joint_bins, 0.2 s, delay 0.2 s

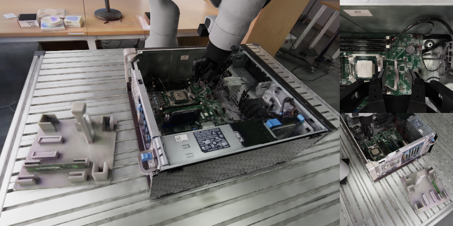R joints 6 -21 46 -170 30 141 130, 189 195 103, -15 -9 -98, -48 88 -1, 40. Camera 713 127 466, -67 -4 -74, -19 97 12

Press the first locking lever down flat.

123 122 119 126 123 124 118 72
